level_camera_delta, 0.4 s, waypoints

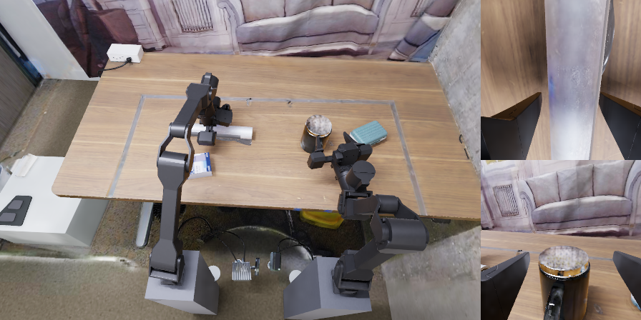R 280 747 523, -17 -1 99, 99 -1 16, 85. L -116 874 653, 5 98 18, -9 18 -98, 57. Camera 903, -1 86 51, 100 1 0

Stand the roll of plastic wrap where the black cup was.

R500500500500500500501 L501505500500500500443
